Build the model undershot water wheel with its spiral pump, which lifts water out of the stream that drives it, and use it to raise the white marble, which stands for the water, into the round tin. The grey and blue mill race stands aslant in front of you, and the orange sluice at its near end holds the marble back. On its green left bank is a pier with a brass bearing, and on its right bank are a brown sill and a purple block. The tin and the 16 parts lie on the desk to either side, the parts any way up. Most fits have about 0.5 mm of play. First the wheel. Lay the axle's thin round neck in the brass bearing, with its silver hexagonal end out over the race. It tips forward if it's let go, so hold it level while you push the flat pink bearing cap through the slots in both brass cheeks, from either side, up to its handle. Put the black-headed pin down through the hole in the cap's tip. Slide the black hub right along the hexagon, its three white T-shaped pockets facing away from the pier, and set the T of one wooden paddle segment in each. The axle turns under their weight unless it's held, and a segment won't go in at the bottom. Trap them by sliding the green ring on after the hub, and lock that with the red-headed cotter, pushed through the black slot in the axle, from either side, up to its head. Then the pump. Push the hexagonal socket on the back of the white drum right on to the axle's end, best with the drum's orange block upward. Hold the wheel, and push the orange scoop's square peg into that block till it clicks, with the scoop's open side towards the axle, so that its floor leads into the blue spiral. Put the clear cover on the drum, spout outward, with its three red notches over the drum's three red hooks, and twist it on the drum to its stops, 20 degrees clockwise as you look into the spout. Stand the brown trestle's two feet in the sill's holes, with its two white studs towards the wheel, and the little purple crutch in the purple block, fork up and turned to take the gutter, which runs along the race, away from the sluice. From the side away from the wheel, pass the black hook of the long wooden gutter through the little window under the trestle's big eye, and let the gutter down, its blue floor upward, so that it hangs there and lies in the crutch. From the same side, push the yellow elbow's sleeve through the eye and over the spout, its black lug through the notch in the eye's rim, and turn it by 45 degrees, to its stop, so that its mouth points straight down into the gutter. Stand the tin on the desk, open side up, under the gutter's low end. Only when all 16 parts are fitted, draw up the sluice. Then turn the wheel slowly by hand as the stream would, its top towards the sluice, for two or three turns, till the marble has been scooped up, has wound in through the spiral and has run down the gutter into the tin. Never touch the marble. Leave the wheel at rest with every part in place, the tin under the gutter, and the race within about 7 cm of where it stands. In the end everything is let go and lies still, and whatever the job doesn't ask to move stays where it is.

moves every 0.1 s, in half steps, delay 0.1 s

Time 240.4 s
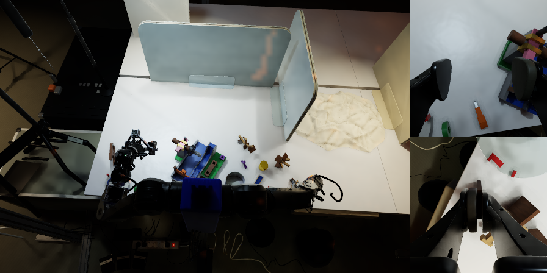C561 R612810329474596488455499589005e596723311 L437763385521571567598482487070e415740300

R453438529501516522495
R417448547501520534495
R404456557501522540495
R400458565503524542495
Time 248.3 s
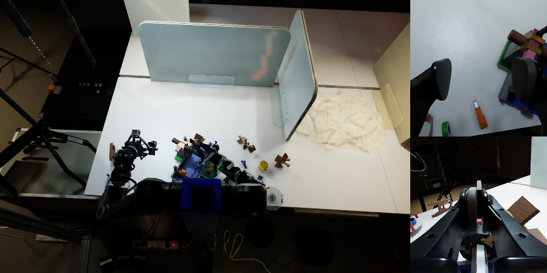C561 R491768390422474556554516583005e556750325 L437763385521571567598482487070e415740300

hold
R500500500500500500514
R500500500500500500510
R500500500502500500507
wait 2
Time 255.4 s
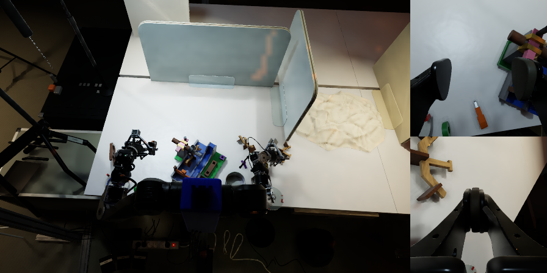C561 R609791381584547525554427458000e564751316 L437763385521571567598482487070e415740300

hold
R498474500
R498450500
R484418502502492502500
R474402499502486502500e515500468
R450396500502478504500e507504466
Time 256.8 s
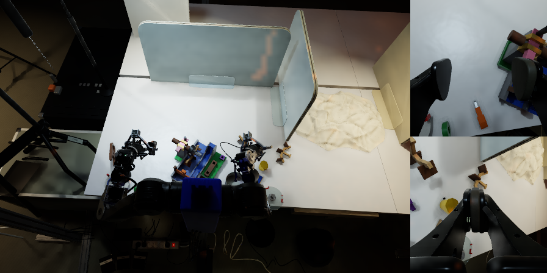C561 R567761381549560563578438499000e559755305 L437763385521571567598482487070e415740300

R370502494496452516500e447514482
R370502494496450516500e444514486
R366502494497452518500
R370502494496452516500
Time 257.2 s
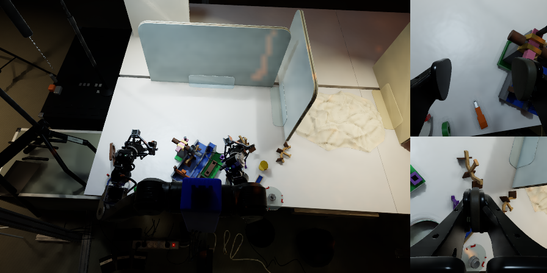C561 R539762380516566573579447531000e550757303 L437763385521571567598482487070e415740300

R368500496498452516500
R370498498498452516500
R370498498498452516500
R372502500498452516500
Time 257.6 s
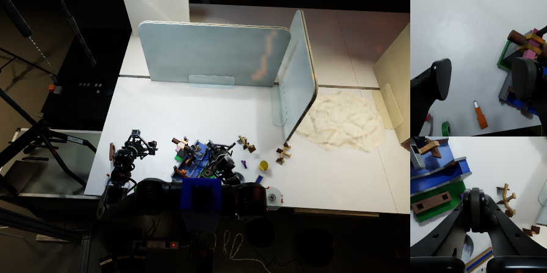C561 R517762378488568572572456554000e546758305 L437763385521571567598482487070e415740300

R372506500498452514500e495494544
R384522502498456512500e505492546
R398534505500460510500
R450548516498478502500
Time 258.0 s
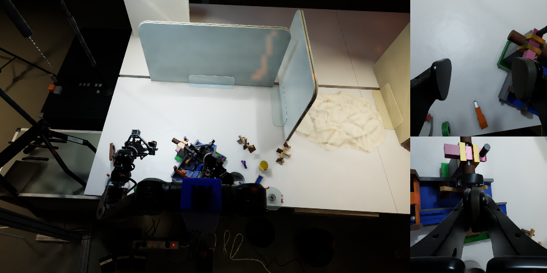C561 R492764377457565563555464575000e544757311 L437763385521571567598482487070e415740300

R487550522498492500500
R505530518e523494517
R508514508e520494515
R506500506
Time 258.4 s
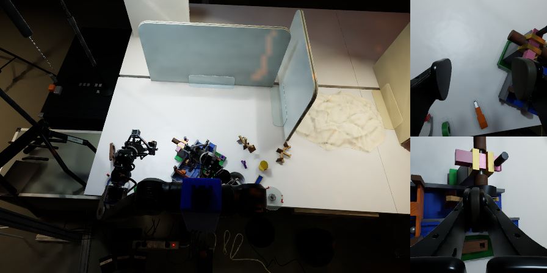C561 R487772380452565559551466579000e545756313 L437763385521571567598482487070e415740300

R504500504
R504500502
R504502502
hold
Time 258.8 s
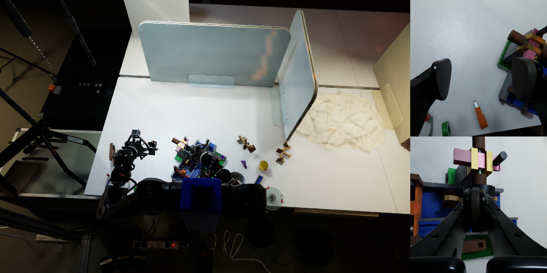C561 R488772380453565559551465579000e547756314 L437763385521571567598482487070e415740300

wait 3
R522508503498504502540
R544516507494506502540
R582530513490512502540
R605538517490516504523
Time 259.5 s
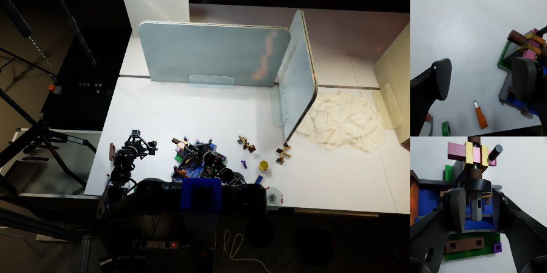C561 R494773382452565559554468578043e552755313 L437763385521571567598482487070e415740300

R619544516488518502510
R618546514486518502500
R618546514486518502500
R618546514486518504500
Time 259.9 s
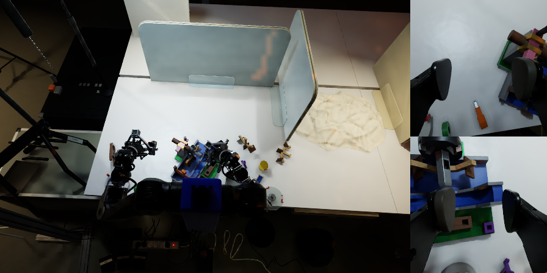C561 R512779385455567559562476575052e561753311 L437763385521571567598482487070e415740300

R618546514486518504500
R618544514488518502500
R618542512488516502500e556468504
R616542512486516504500e554464510
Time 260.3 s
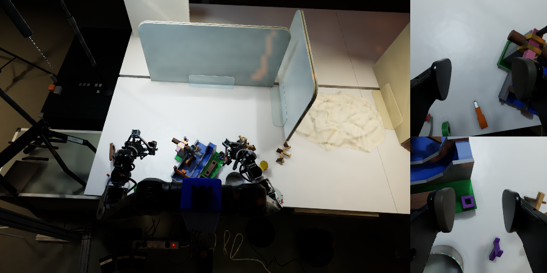C561 R533788389458570558571485569052e570749310 L437763385521571567598482487070e415740300

R622542514486516500500
R617536520488516502500
R611534521490516504500
R613532523490518504500
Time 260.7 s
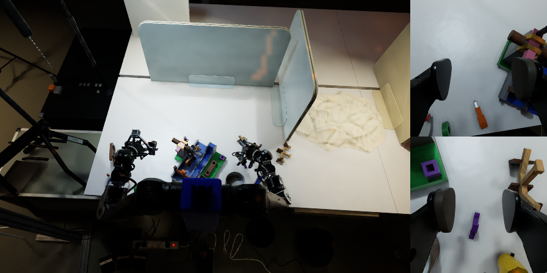C561 R556797391461574555578495562052e578743314 L437763385521571567598482487070e415740300

R593524519492514504500e521466545
R575518518494512502500e519466545
R542508511496504498500
R518500505
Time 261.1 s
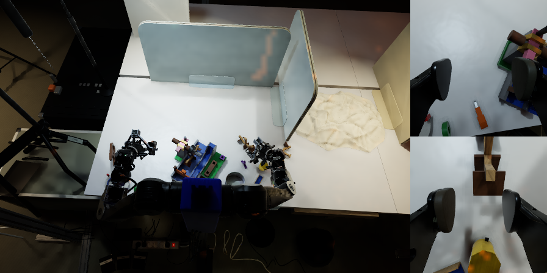C561 R570802394464576554583499556052e581739319 L437763385521571567598482487070e415740300

R498496504
R496500500
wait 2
R492514510
R491528522498502500500
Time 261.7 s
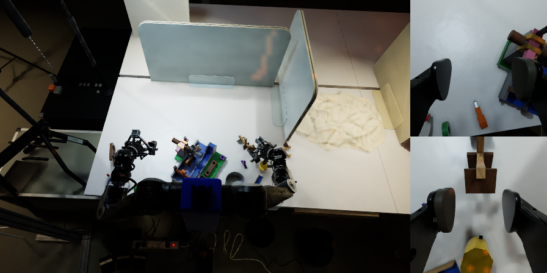C561 R572802395465576554583499556052e580738322 L437763385521571567598482487070e415740300

R485528524
R479522525
R483516521
R485518518
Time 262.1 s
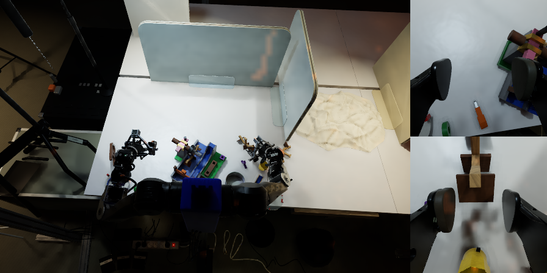C561 R570807398465577554584499555052e575739329 L437763385521571567598482487070e415740300

R490508512500498500473
R496502508500498500473e500490516
R498498504502500500484
R504500500500498496486
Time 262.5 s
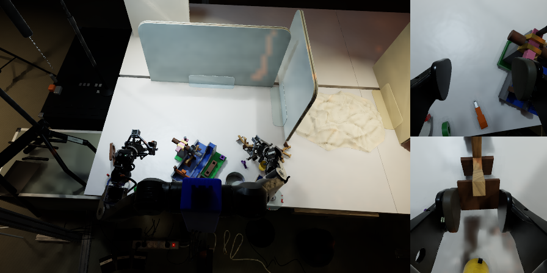C561 R568809400464576554583500556040e573738332 L437763385521571567598482487070e415740300

R506498500500500498486
R502500500500500500486
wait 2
R496476500 L502500500
R492452498498500502490
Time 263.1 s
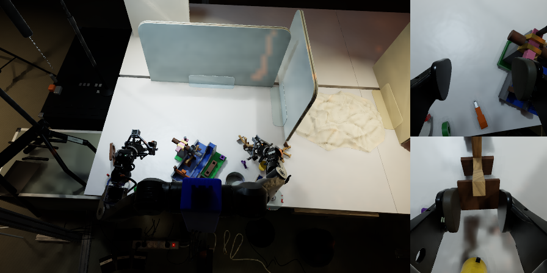C561 R569808400465577553583499556040e574737332 L437763385521571567598482487070e415740300

R464434495496504516490
R439438484489506526490
R409444477485508538490
R395448477483508545490e509504476
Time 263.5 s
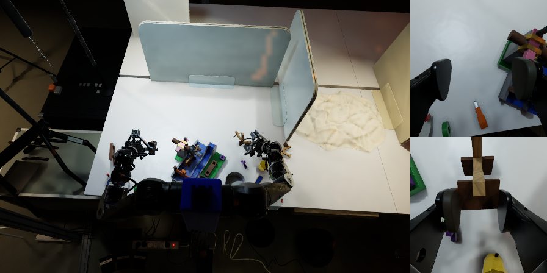C561 R558794399454574550584518551040e580737325 L437763385521571567598483488070e415740300

R391450475483508545490e503506482
R393454473481506541490
R389452473481508543490 L516502502510506494460
R385448478481510547490 L530504503522512487460
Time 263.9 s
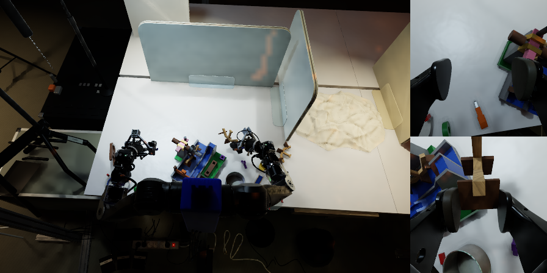C561 R538784395437563545578548540040e578740322 L438762386523569569597483485057e416741299

R381448478481508547490 L548510503531520481462
R381448478481508547490e439550480 L558516500537524475481
R381448476481508547490e423556476 L564516500541526473493
R377444478482512553490 L562518500541526473500
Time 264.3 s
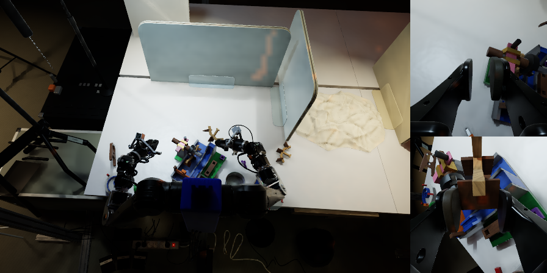C561 R516773392423547543561574528040e570746320 L448761388543542580590478463019e421745295

R379446476480510551490 L566518500539526473500
R383446476481510549490 L566518502539526473500
R403452481485508540490e399538473 L566512506541528473500e529520535
R421462482487506534490e397532471 L566506510543526471500e494500558
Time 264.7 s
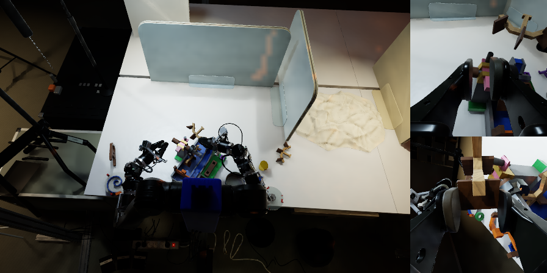C561 R495763388414528542538591515040e557753316 L461764388563509577577479440019e428749298

R454478491491506522490 L564506510543528473500
R480492495496502510490 L560512510541530479500
L546506515533524483500
Re474506491 L539500517528518485500
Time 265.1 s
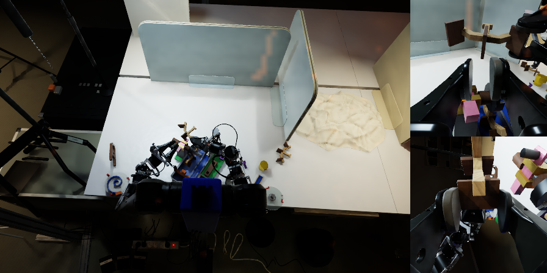C561 R489760387412521543529595511040e547756314 L472766388574480564563487423019e428749309

Re474506491 L524494513516510490500
L512498512504502496500e505496526
L502496506e494494510
hold
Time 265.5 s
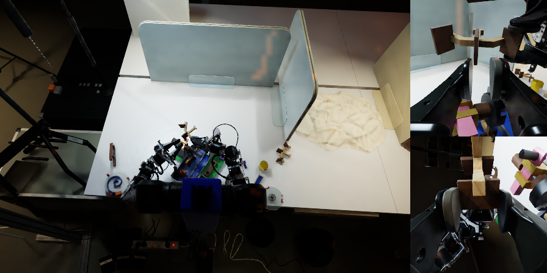C561 R490760387413521544529595511040e545756313 L477766389577470557557491418019e431750317

L496496502
L496496502
hold
hold
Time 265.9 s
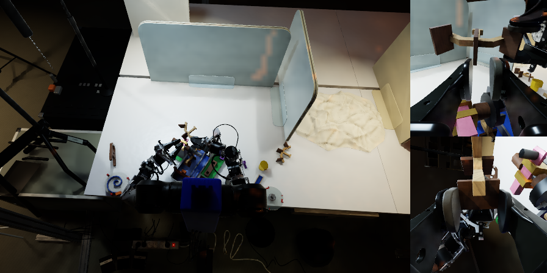C561 R490760387413521544528595511040e544757313 L476765390577470557557491418019e431749318

hold
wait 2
L508492514504500502500
L517486527508502504500
L525482531506502504500
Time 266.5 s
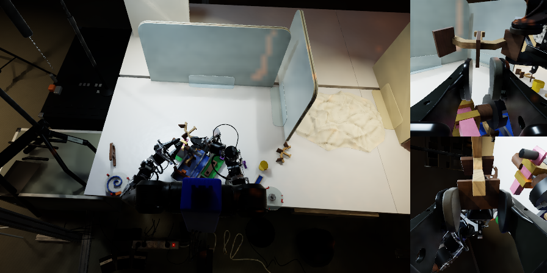C561 R490760387413521544529595511040e544757313 L476764392577470557557493418019e431749319

L531482525e499490530
L531486519e497488526
L532492513502506504500
L516494510502502502481
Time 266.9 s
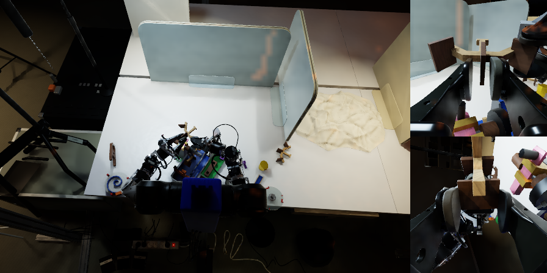C561 R490760387413521544529595511040e544757313 L482762396577470556557494418019e432748324

L506496504502500502481
L504500502500500500493e492492506
Le492492506
hold
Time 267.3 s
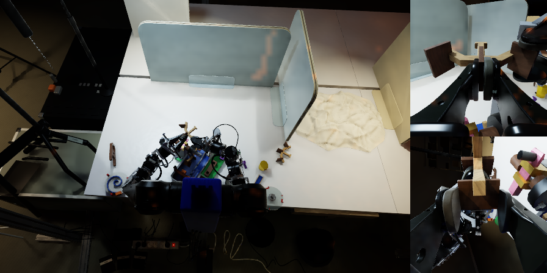C561 R490760387413522545529595511040e544757313 L483761396577470555557494418005e431747325

hold
hold
hold
R498500498500500500514 L500500500
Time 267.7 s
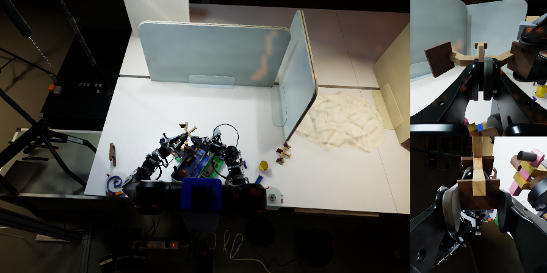C561 R490760388413521545529595511040e544757313 L483761396578470555556494418005e431746326

R498498496500498500513 L500502500
R520494487500498498510
R541490483
R573492476504506490500e521504463 Le486488510
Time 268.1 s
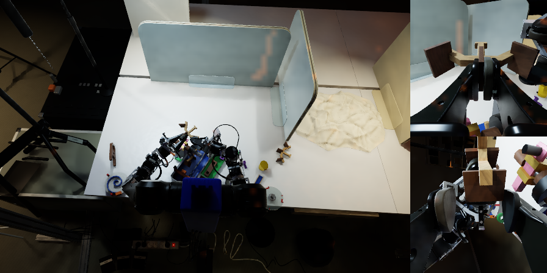C561 R491759385412521542528595511052e545757312 L482761397577470556557495418005e431746326

R595494475506510484500e525504455 Le484486510
R615498476509518472500
R625504476513520460500 L496496502
R629506474515520454500 L498502494504498512496
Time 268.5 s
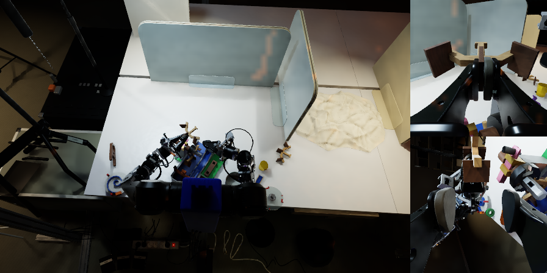C561 R511757379419532550544589514052e553756303 L483761397578470555556495418005e429745327

R629508472515520452500e550486444 L500508484509498526496
R629508472515520454500e542484443 L501514472515498542496
R627502472515520456500 L503522462520496549496
R629504470513520454500 L501522458520496551496
